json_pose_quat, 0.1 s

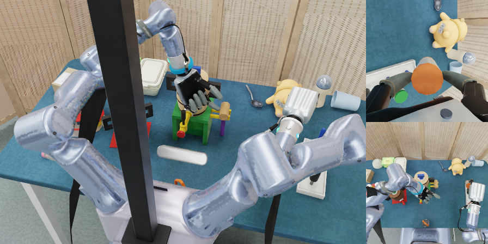R 441 -311 266, 59 -6 -80, 79 -13 59, 38, tips 3 70 132, 5 130 140, -7 87 84, -25 86 81, -44 91 80. L 343 -85 317, -33 -93 -17, 25 9 -96, 49, tips -1 59 137, 1 129 145, 11 83 87, 29 84 82, 48 90 80. Camera -438 -171 1050, 67 17 -72, 24 -97 0
{"right": {"position": [0.441, -0.311, 0.266], "rotation": [0.227, 0.720, 0.619, 0.214], "gripper": 0.038, "thumb": [0.003, 0.070, 0.132], "index": [0.005, 0.130, 0.140], "middle": [-0.007, 0.087, 0.084], "ring": [-0.025, 0.086, 0.081], "little": [-0.044, 0.091, 0.080]}, "left": {"position": [0.343, -0.085, 0.317], "rotation": [0.043, -0.205, -0.738, 0.642], "gripper": 0.049, "thumb": [-0.001, 0.059, 0.137], "index": [0.001, 0.129, 0.145], "middle": [0.011, 0.083, 0.087], "ring": [0.029, 0.084, 0.082], "little": [0.048, 0.090, 0.080]}}

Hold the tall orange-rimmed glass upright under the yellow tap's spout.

{"right": {"position": [0.424, -0.284, 0.268], "rotation": [0.289, 0.666, 0.650, 0.224], "gripper": 0.022, "index": [0.005, 0.130, 0.139]}, "left": {"rotation": [0.043, -0.205, -0.737, 0.642], "gripper": 0.056}}
